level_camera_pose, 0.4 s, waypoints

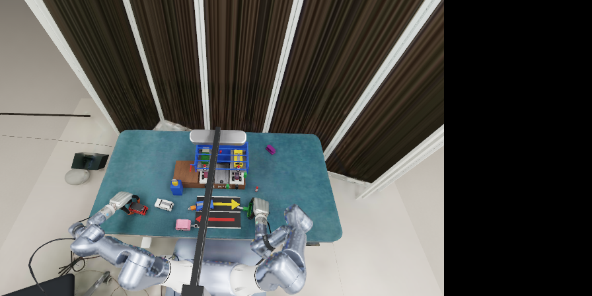R 158 1239 437, -62 77 14, 22 0 97, 79, tips -27 81 124, -38 147 135, -34 77 77, -48 82 64, -65 80 58. L -475 1239 453, 47 87 -15, 29 1 96, 55, tips -4 91 126, 11 134 149, 13 82 72, 32 78 72, 49 80 66. Camera 1273, 0 82 57, 100 0 0
R540810359438577514522500597079t500500500i500500500m500500500r500500500l500500500 L381810363547587485529501596055t500500500i500500500m500500500r500500500l500500500

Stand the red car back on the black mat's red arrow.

R540810359438577514522500597067 L382810363548586485529500596027t499505495i500493499
